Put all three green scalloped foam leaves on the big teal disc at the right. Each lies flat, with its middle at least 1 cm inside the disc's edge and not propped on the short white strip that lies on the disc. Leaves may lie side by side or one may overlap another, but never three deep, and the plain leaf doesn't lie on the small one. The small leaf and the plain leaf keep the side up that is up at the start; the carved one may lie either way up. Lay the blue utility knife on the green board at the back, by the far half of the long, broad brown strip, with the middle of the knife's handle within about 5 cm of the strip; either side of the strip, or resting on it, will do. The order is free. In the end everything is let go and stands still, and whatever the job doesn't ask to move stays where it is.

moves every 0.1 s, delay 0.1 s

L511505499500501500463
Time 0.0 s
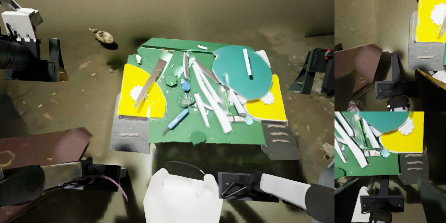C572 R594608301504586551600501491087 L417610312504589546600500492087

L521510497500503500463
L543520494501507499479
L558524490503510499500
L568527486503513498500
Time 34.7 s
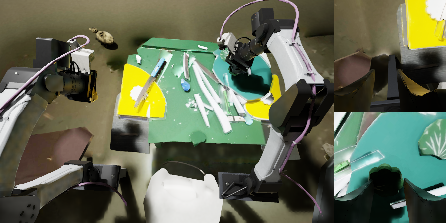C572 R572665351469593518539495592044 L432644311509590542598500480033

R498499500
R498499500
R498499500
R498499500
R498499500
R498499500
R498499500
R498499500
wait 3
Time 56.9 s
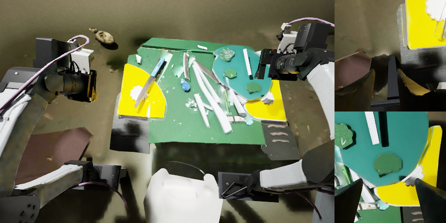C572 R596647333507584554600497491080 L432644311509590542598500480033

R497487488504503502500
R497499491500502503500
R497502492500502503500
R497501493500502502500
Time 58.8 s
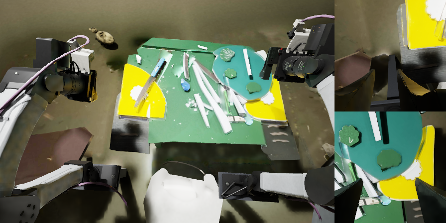C572 R595641330508580559599499488080 L432644311509590542598500480033

hold
hold
hold
hold
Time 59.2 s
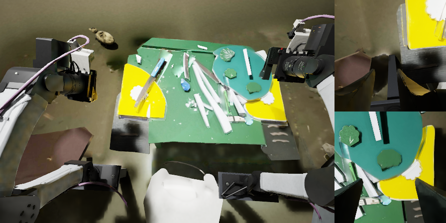C572 R595641330508580559599499488080 L432644311509590542598500480033

hold
hold
hold
hold
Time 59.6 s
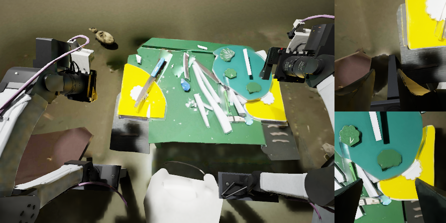C572 R595641330508580559599499488080 L432644311509590542598500480033

hold
hold
hold
hold
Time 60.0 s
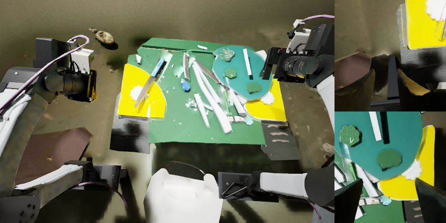C572 R595641330508580559599499488080 L432644311509590542598500480033

done
